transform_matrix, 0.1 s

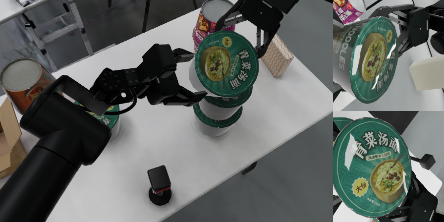R 525 -225 298, -10 61 -79, 80 52 29, 79. L 509 -130 284, -2 -92 -38, -95 14 -29, 79. Camera 234 87 781, 41 -21 -89, -46 -89 0
right matrix: -0.584 0.805 -0.104 0.525 0.603 0.516 0.608 -0.225 0.543 0.292 -0.787 0.298; gripper: 0.079
left matrix: -0.318 -0.948 -0.021 0.509 -0.357 0.140 -0.923 -0.130 0.878 -0.286 -0.383 0.284; gripper: 0.079

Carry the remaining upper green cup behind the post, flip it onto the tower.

right matrix: -0.519 0.836 -0.177 0.527 0.671 0.526 0.522 -0.232 0.530 0.152 -0.834 0.299; gripper: 0.074
left matrix: -0.190 -0.980 -0.059 0.510 -0.394 0.131 -0.910 -0.157 0.899 -0.150 -0.411 0.290; gripper: 0.074
